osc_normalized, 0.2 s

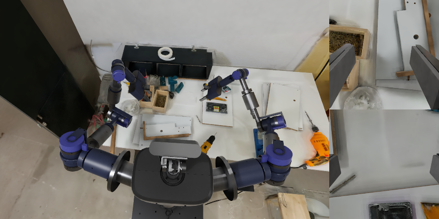R 594 -203 171, 6 53 -84, 98 -17 -4, 80. L 457 163 326, 0 -45 -89, -100 0 0, 50. Camera -189 19 1314, 49 3 -87, 7 -100 0

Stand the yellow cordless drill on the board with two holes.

[-0.577, 0.175, 0.197, 0.006, -0.026, 0.413, -0.77, 0.000, 0.000, 0.000, 0.000, 0.000, 0.000, -0.12]
